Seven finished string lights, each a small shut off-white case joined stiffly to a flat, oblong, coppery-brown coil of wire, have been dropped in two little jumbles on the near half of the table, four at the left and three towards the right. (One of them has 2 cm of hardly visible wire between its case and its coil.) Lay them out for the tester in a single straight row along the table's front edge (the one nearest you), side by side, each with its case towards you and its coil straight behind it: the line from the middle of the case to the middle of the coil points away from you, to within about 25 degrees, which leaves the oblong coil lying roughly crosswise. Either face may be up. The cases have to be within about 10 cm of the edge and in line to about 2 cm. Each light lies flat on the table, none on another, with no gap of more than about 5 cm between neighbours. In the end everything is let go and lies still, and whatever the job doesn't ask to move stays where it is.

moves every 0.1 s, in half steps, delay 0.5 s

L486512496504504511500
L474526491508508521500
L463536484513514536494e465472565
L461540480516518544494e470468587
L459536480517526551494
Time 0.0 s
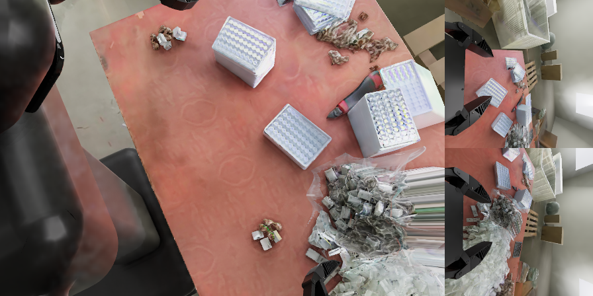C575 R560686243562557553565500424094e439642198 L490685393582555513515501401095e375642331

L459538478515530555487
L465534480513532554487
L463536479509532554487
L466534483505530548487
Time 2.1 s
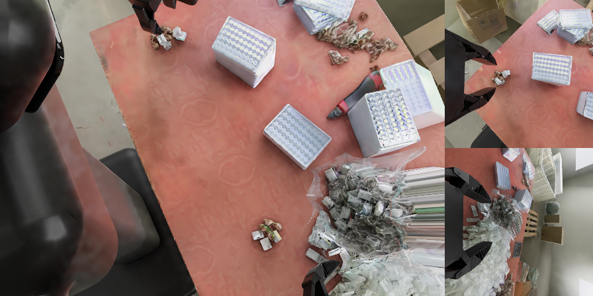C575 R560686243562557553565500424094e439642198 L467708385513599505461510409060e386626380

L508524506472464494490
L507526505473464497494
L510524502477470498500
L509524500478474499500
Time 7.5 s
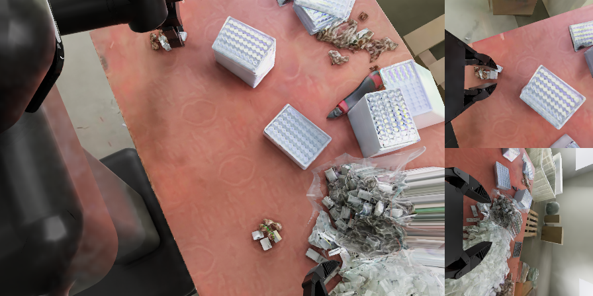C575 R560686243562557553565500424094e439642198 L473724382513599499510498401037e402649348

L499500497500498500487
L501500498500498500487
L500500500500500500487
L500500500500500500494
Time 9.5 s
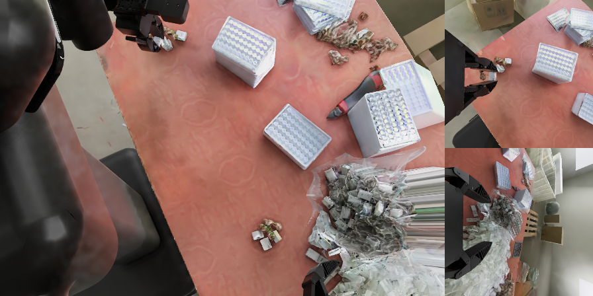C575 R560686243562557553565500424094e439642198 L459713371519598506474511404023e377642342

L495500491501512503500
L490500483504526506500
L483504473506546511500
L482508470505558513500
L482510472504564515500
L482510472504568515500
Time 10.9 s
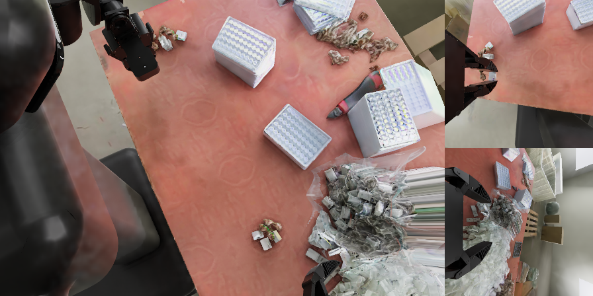C575 R560686243562557553565500424094e439642198 L453717360504600501407504464023e372627366

L495522498493566512500
L496522500493564510500
L498522504492554508500
L500522504492548508500
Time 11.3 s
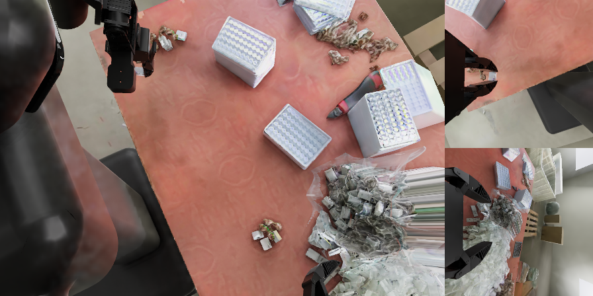C575 R560686243562557553565500424094e439642198 L451720357495600500401495514023e378623377

L503526503496528505500
L504530502499514502500
L500526500
L501518498
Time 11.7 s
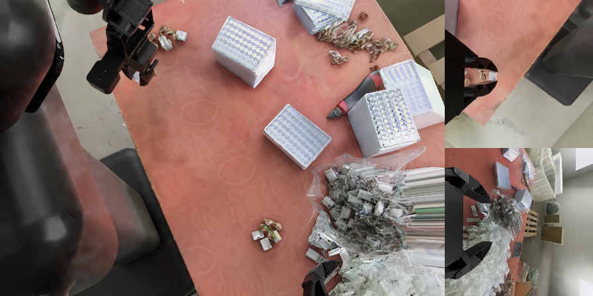C575 R560686243562557553565500424094e439642198 L449724356487599498418490557023e387624382

L500510500500500500514
L501504498498500499512
L500502500498500499510
hold
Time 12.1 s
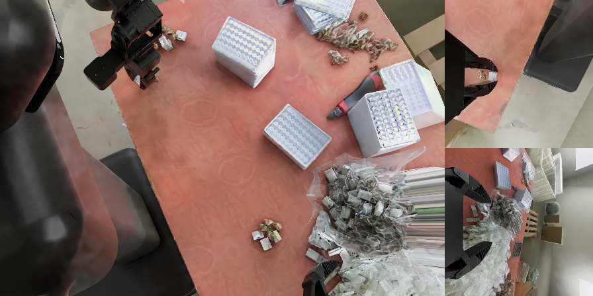C575 R560686243562557553565500424094e439642198 L449730356484599498428490568023e392626382

hold
hold
hold
L502482501502496501500
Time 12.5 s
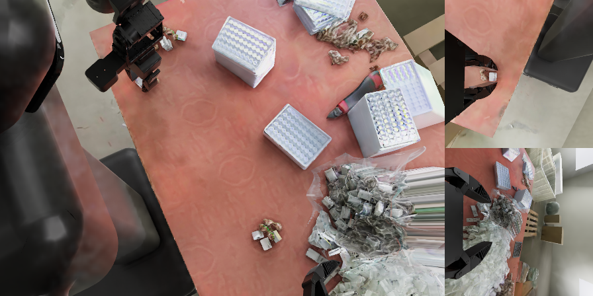C575 R560686243562557553565500424094e439642198 L450731356485599498428490568033e392627382

L505466502502494501500
L505466502506474496500
L504474506510452491500
L495480502511440490500
L496482505512434488500
L496486505508432486500
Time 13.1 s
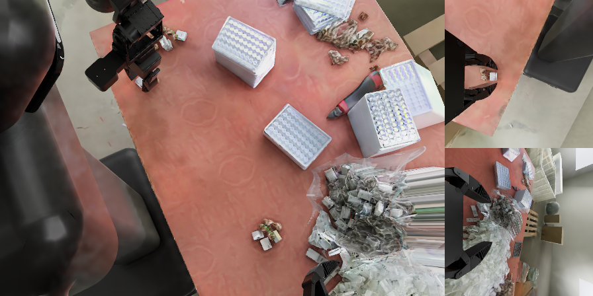C575 R560686243562557553565500424094e439642198 L450728356484599497426490567035e390626382

L499488502506432485500
L498490504504432486500
L500490504502432486500
L500490509503432484500
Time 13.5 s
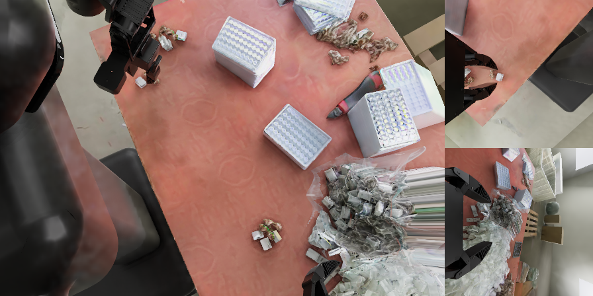C575 R560686243562557553565500424094e439642198 L451723359492600502405492531035e383624379

L501492507501430483500
L500492509499430482505
L503492512497430481505
L502492514495432481505
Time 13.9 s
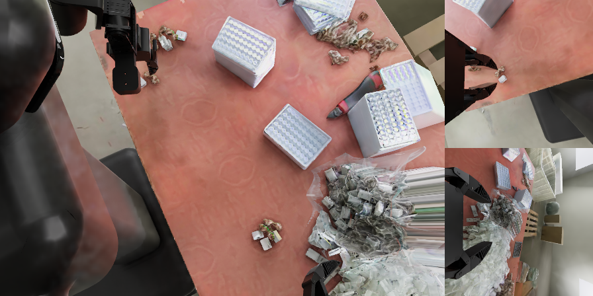C575 R560686243562557553565500424094e439642198 L452721361502600505402503482035e374626370

L502494514493432482500
L502494516491432481500
L505494518492430479500
L504494521490430478500
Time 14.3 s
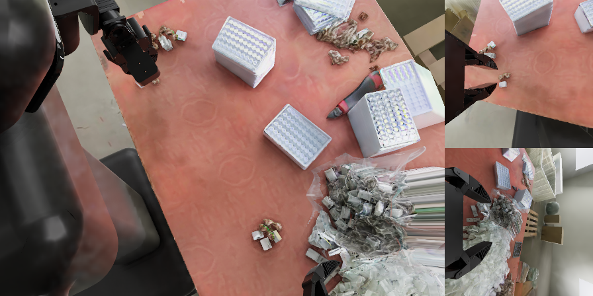C575 R560686243562557553565500424094e439642198 L453719363512599509424515437038e369631355

L505494519487432479500
L502494525487434479500
L506494527486434477500e536514428
L505494528487440479500e535512450
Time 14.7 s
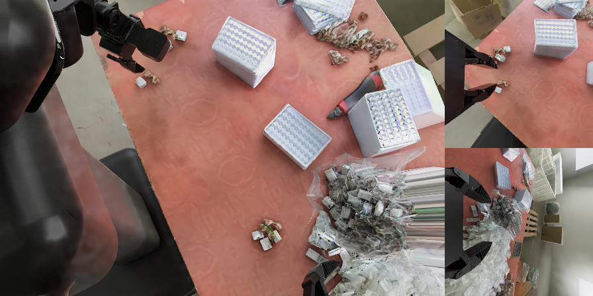C575 R560686243562557553565500424094e439642198 L454718367521597512465519408040e369637336

L503494532488448482500
L507496525489458484500
L501494527492466488500
L502496516494482493500
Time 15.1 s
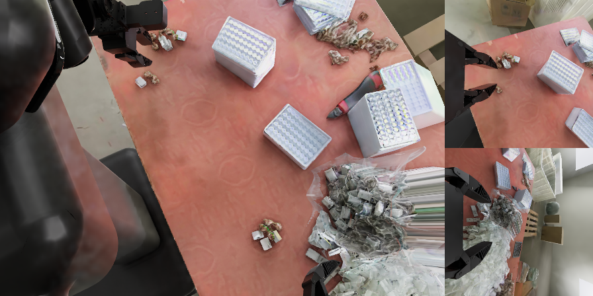C575 R560686243562557553565500424094e439642198 L456718369530595514507512401040e373640319

L496498509
hold
hold
hold
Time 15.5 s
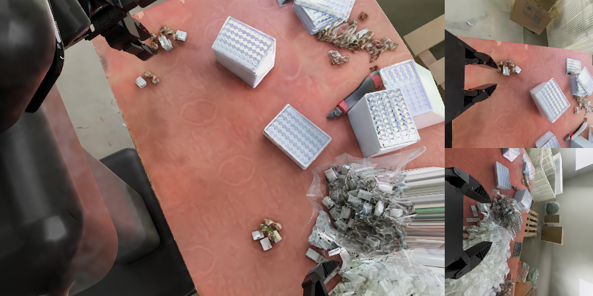C575 R560686243562557553565500424094e439642198 L458717375537591517543499410040e378642314

L514506513499502508500
L528512525497502516500
L544520530497504521500
L539528526496506524500
L527534518496504518500
L522536510498502510500
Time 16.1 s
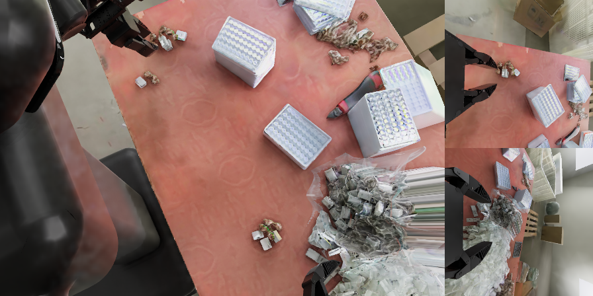C575 R560686243562557553565500424094e439642198 L457718376534593517546499411040e381644318

L508532501
L506522501
L503510499500500500494
L503504499500500500494
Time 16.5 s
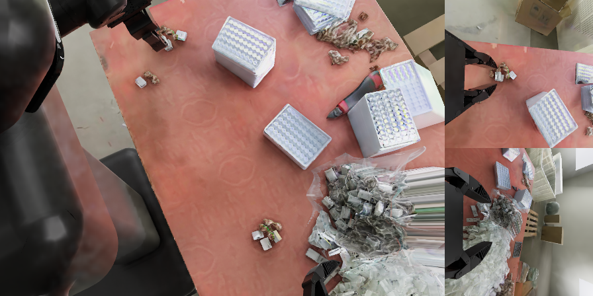C575 R560686243562557553565500424094e439642198 L462722381522597514544503410040e390649329

L502500501500500500487
L502500501500500500487
L500500500500500500487
L500500500500500500487
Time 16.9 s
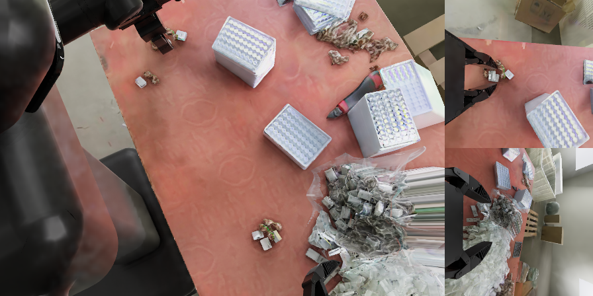C575 R560686243562557553565500424094e439642198 L464728382518597513543504410039e395651332

L500500500500500500487
L500500500500500500494
L500500500500500500494
L499488497500500500494
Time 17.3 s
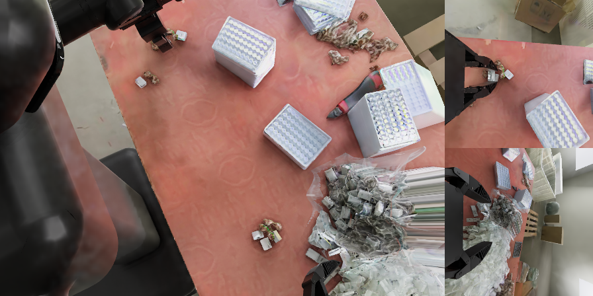C575 R560686243562557553565500424094e439642198 L464728382518597513543504410027e396651332

L497474497500500500504
L497462497503510499500
L502460486503520497500
L497462481508530497500
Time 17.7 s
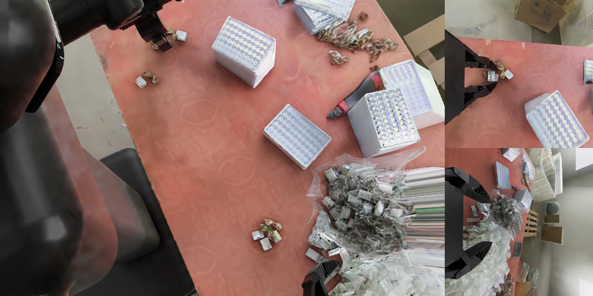C575 R560686243562557553565500424094e439642198 L464728382518597513543504410027e395651332

L493466477511536496500
L490474469511534496500
L488480467510530498500
L487484464507524499500
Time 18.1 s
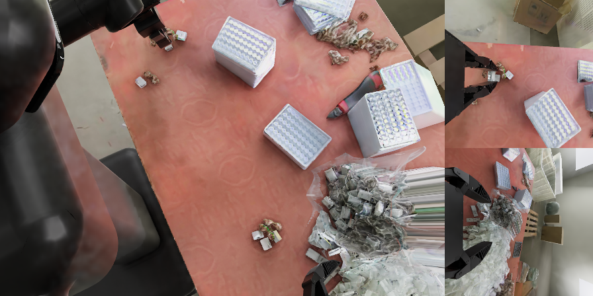C575 R560686243562557553565500424094e439642198 L464722382520597513539505408027e394650332

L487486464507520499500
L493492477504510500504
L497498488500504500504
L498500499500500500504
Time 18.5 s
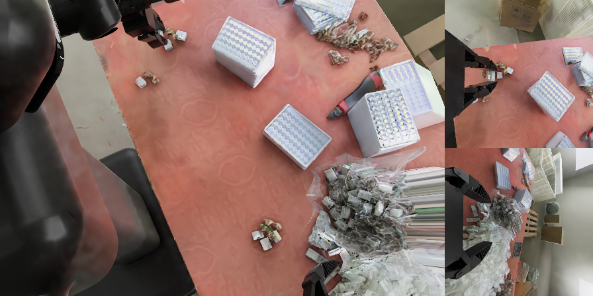C575 R560686243562557553565500424094e439642198 L463715377526595515516511402027e382645334

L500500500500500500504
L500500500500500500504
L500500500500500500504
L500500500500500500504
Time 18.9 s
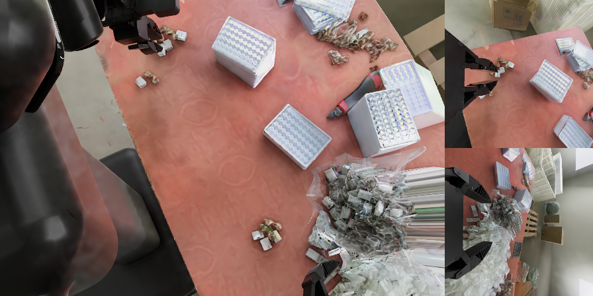C575 R560686243562557553565500424094e439642198 L462713373528595516508514401020e376642334

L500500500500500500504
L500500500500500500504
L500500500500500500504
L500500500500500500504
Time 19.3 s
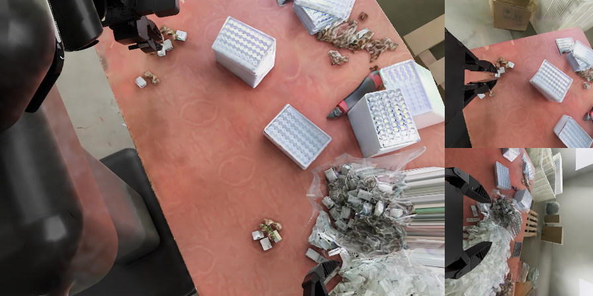C575 R560686243562557553565500424094e439642198 L462713373528595516508514401012e376642334

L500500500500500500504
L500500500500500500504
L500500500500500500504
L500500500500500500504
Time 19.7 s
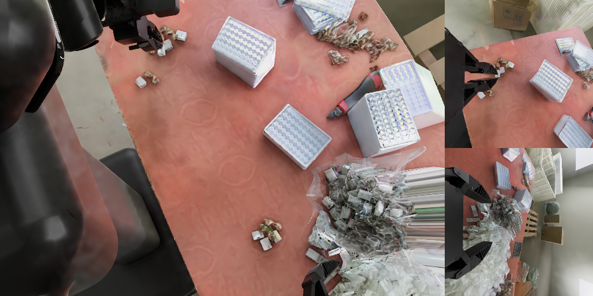C575 R560686243562557553565500424094e439642198 L462713373528595516508514401005e376642334

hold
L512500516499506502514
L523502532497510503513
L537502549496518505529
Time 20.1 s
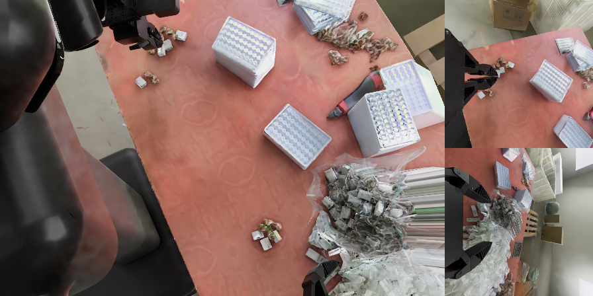C575 R560686243562557553565500424094e439642198 L462713373528595516508514401000e376643335

L541504555495524507522
L539500554498522504515
L531502544499516502505
L517502521497508501500e517502516
L506500507e510506498
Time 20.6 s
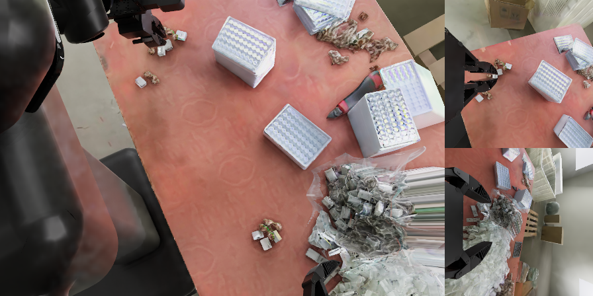C575 R560686243562557553565500424094e439642198 L465714377527596510500511401015e379643343

L502502496
hold
hold
L510510502498502505500
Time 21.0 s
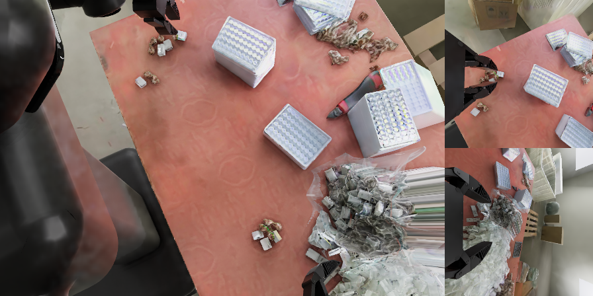C575 R560686243562557553565500424094e439642198 L471714386526596506489509401030e384642355

L519520506497506512500
L525524509494512519500
L524528506492516523500
L520530509491516525500
L514532504489516526500
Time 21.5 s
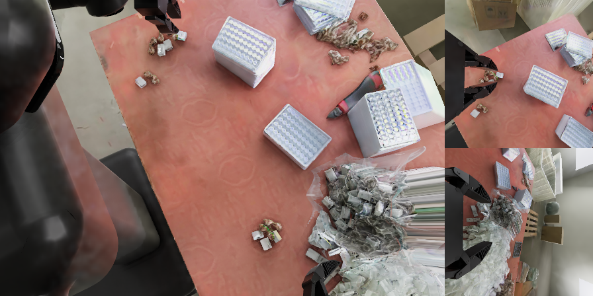C575 R560686243562557553565500424094e439642198 L472715386525597505488508401030e387642357

L508534506491514520500e558498521
L507534505493512516500e549504504
L501536494495506511500
L502532496
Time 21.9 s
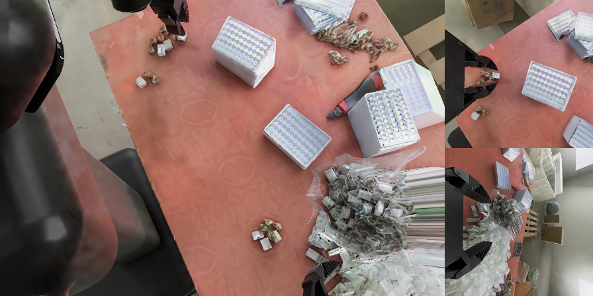C575 R560686243562557553565500424094e439642198 L476721387510599497478499402030e398641366

L500524496
L498516495
L498508499500500500494
L499504497500500500494
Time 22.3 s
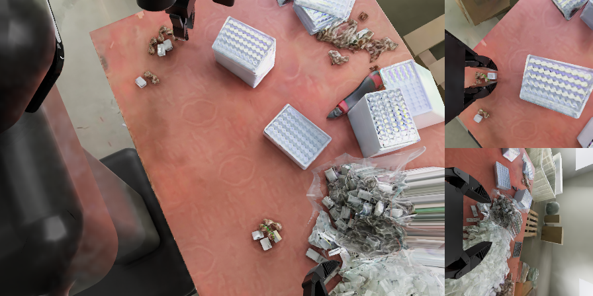C575 R560686243562557553565500424094e439642198 L477726387498600491471491405030e408641370

L501502498500500500487
L501502498500500500487
L501502498500500500487
L501502498500500500490
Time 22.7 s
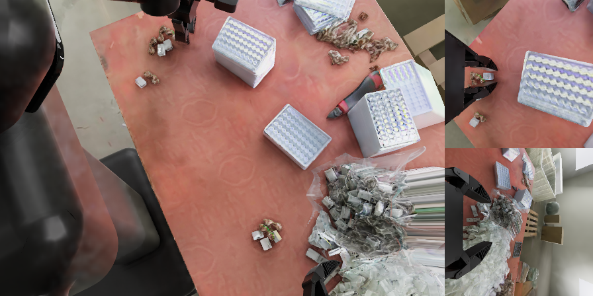C575 R560686243562557553565500424094e439642198 L477730387497600491471491405029e409642368

L501502498500500500491
L501502498500500500494
L501500498500500500494
L502494510500502500504
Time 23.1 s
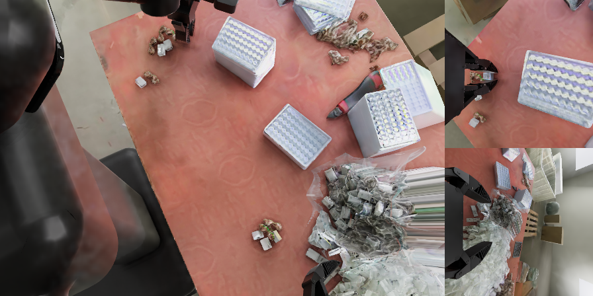C575 R560686243562557553565500424094e439642198 L477731387497600491471491405016e409642368

L504490521
L495474517502514496500
L486460502505524493500
L466454487506532492500
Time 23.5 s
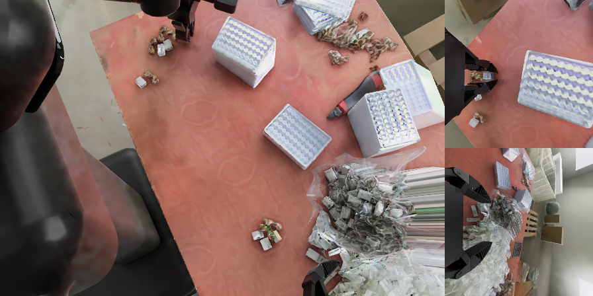C575 R560686243562557553565500424094e439642198 L477731387497600491471491405016e409641369

L452452479507538490500
L439454475508536492500
L434456471507530494500
L442466472503520497500
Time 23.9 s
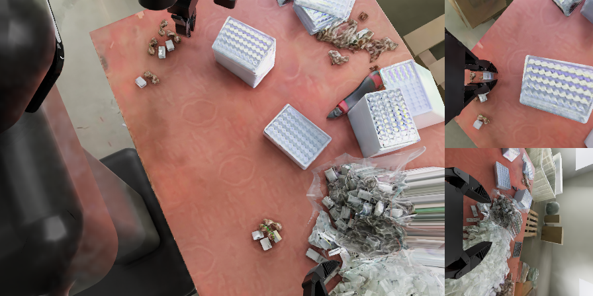C575 R560686243562557553565500424094e439642198 L477726389499600493463493408016e404639372

L449472477503512499500
L473484488501506498500
L488496497
hold
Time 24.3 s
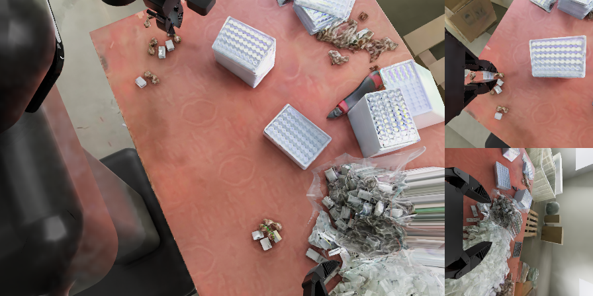C575 R560686243562557553565500424094e439642198 L467717385504600498441501419016e389632375

hold
hold
L496500479502512501500
L493500457504524502500
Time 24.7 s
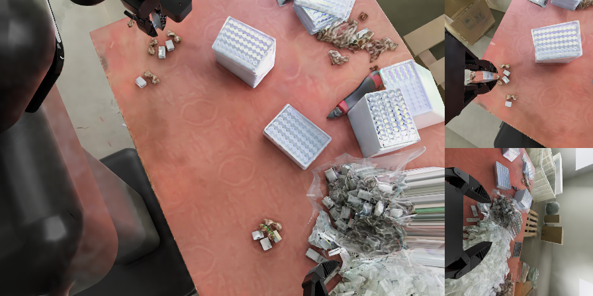C575 R560686243562557553565500424094e439642198 L460713382505600498437502422016e381626376

L489504432504544502500
L485504424504556502500
L483508425503564503500
L484510427505568504500
L487508440505570504500
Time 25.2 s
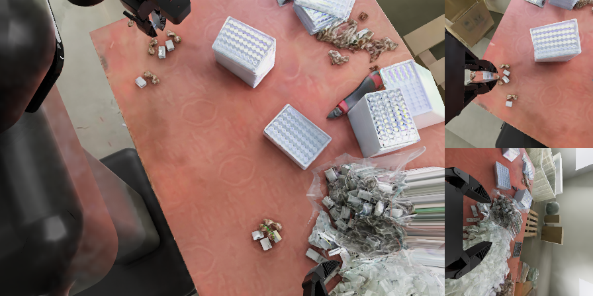C575 R560686243562557553565500424094e439642198 L460713379505600499431503427016e381625377

L488510442504570506500
L490510454507570505500
L489512456505570504500
L490512463504570506500
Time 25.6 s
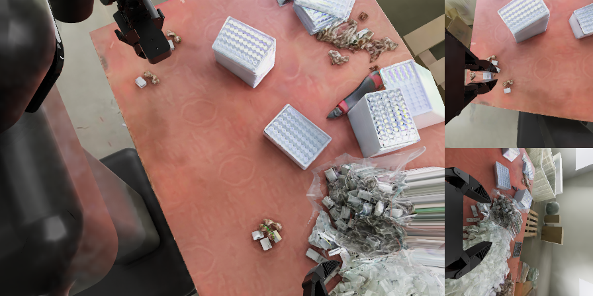C575 R560686243562557553565500424094e439642198 L458714365504600502407504464016e381621381

L492514468506568507500
L495514472505568504500
L497514468504568506500
L499516473504568506500
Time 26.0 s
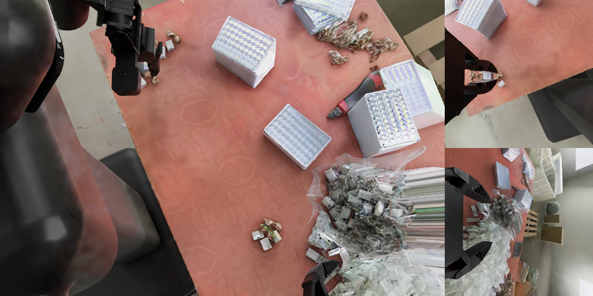C575 R560686243562557553565500424094e439642198 L456716354503600503401502514016e384619385

L501518474504568506500
L500520480504566506500
L502520481504564506500
L502520490502556505500
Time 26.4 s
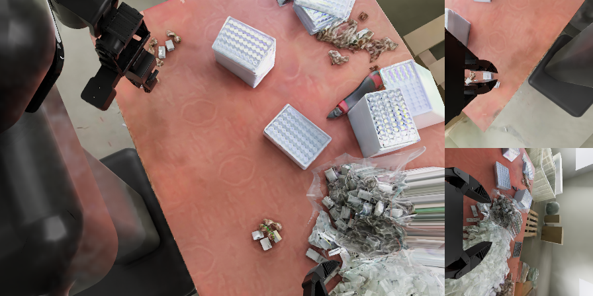C575 R560686243562557553565500424094e439642198 L454719347500600506420497560016e390620386

L504520491500546504500
L503524499501528503500e519520487
L503528497502514501500e509520484
L498524499
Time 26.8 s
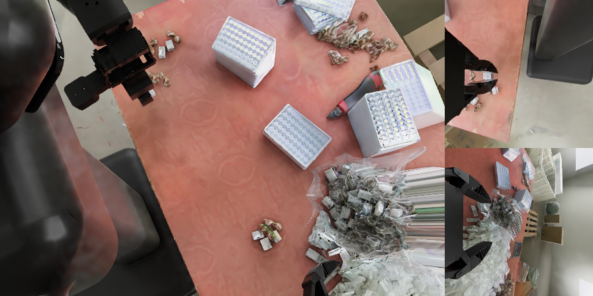C575 R560686243562557553565500424094e439642198 L453723343499600508452493588016e396624386

L499518497
L499510497500500500514
L499504497500500500512
L499502497500500500510
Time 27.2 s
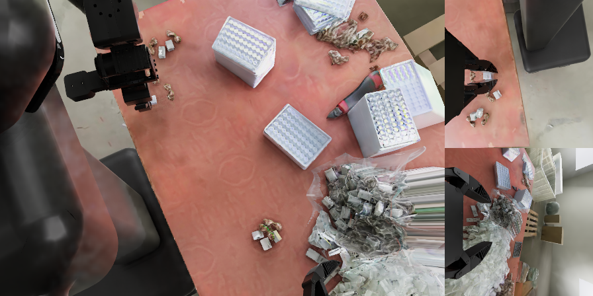C575 R560686243562557553565500424094e439642198 L454728342499600509479491597016e402627384

hold
hold
hold
hold
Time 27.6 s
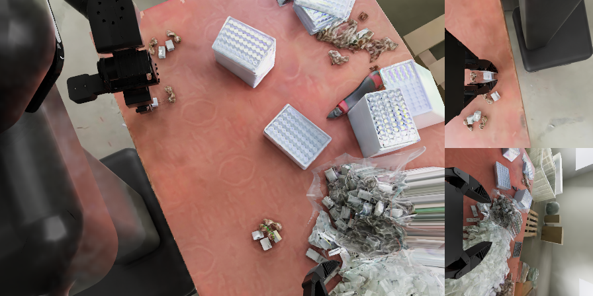C575 R560686243562557553565500424094e439642198 L454730342499600509479490597021e403629383

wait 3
L501480498
L501460498497500501500
L515448531495500502500
L528446565494500504500
L545454596495498502509
L548466609493498501509
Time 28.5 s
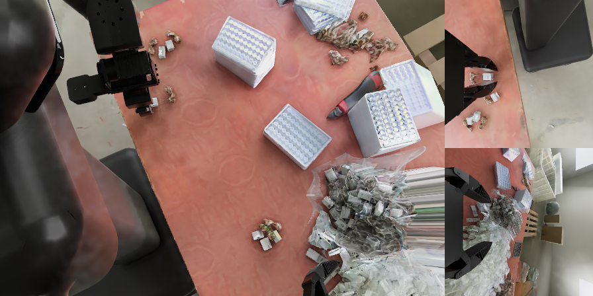C575 R560686243562557553565500424094e439642198 L453730341498600509479491597027e403628384

L549476618495498502508
L549480618497498503500
L546486605497498503500
L543488595
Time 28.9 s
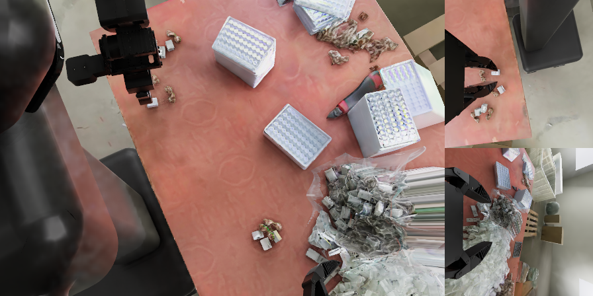C575 R560686243562557553565500424094e439642198 L455721347495600504480495598028e404623388

L534492572498498499500
L529494559
L517496531
L510494513
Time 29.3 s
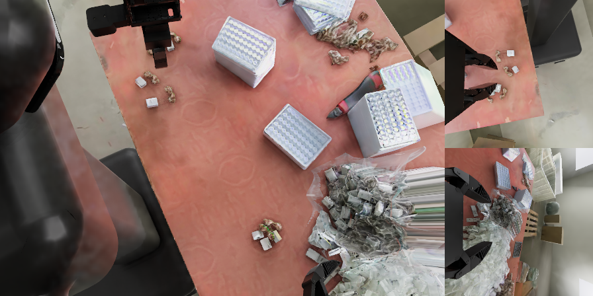C575 R560686243562557553565500424094e439642198 L463717368492600498480500598036e409617393

L504496502
L504496502
L504498502
L504498502
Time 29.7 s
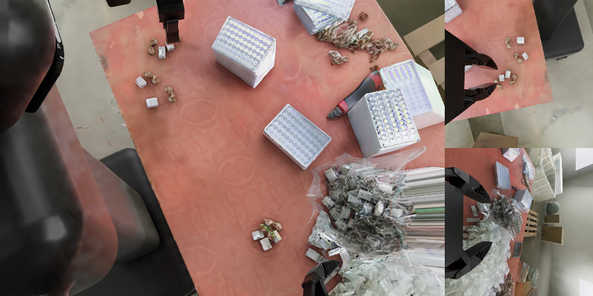C575 R560686243562557553565500424094e439642198 L469716382492600497479501598036e415615394

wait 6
L490510498502496495500
L482522496505490489500
L471532496508486482500
L475536493510484476500
L477538492507484479500
L482538492504486480500
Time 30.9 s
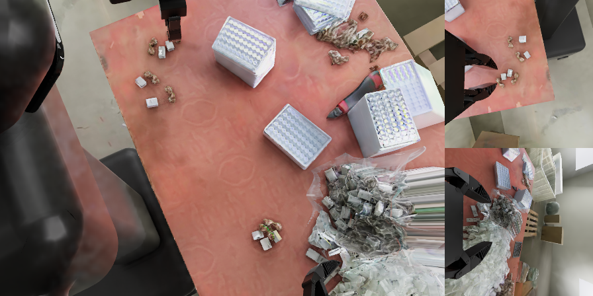C575 R560686243562557553565500424094e439642198 L470716382495600497478501598036e412615395

L490536498503490488500
L492538499502496496500
L500530500
L495522498
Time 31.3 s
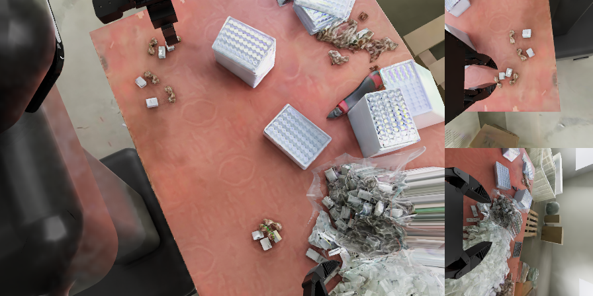C575 R560686243562557553565500424094e439642198 L468722382508600504468499595036e403613395

L496512498500498500494
L495506496499498502494
L495506496499500502494
L495506496500500500487
